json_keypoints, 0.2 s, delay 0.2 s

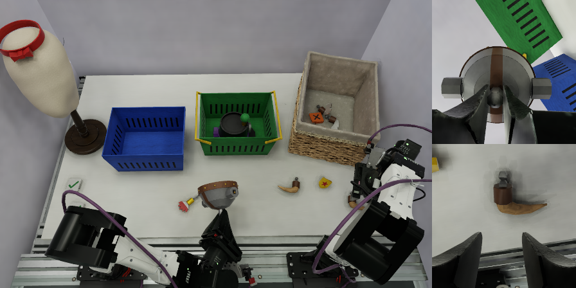R 181 -440 81, 29 -5 -96, -22 -97 -1, 43. L 106 -18 137, 85 -47 -25, 9 58 -81, 15. Camera -162 3 941, 53 0 -85, -1 -100 0
{"right": {"points": [146.0, -433.5, 196.2, 187.7, -409.0, 81.8, 173.6, -470.8, 81.1]}, "left": {"points": [4.0, 38.5, 166.5, 107.2, -8.0, 122.8, 104.0, -28.3, 151.2]}}

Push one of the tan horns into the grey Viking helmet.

{"right": {"points": [150.9, -439.1, 181.4, 194.7, -415.1, 67.9, 182.4, -476.7, 67.5]}, "left": {"points": [4.0, 38.4, 166.7, 106.6, -12.4, 129.2, 104.8, -24.0, 145.4]}}
